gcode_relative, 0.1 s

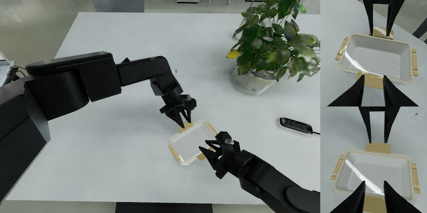R 338 -123 113, 60 51 -62, 64 -77 -1, 30. L 422 -64 112, -57 -49 -66, -66 75 1, 30. Base. Camera 221 27 593, 49 0 -87, 1 -100 0

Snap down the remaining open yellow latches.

T1 G91 G1 X-0.8 Y-1.3 Z-1.8 A-0.2 B-0.2 C-2.6 S30.3
T2 G91 G1 X-0.1 Y-1.1 Z-3.1 A-0.3 B0.9 C-1.9 S29.7
